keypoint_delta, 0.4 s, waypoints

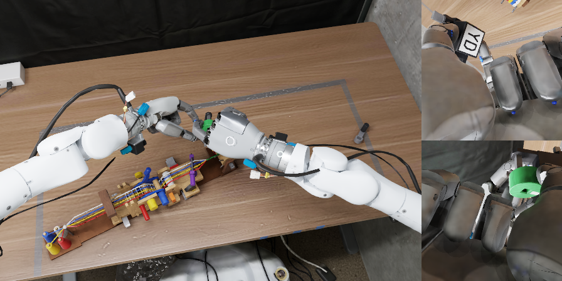R 0 805 459, -23 59 78, 78 59 -22, 33, tips -64 -142 233, -61 -185 234, -30 -145 134, -9 -147 131, 10 -153 122. L -35 849 470, 62 75 -24, -4 33 94, 25, tips -60 151 223, -60 187 225, -30 153 127, -9 155 123, 10 161 115. Camera 1131, 0 88 47, 100 0 0

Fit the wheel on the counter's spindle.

R498497505528520493477481507i500500500m500500500r500500500 L500500500501491476499508524r500500500
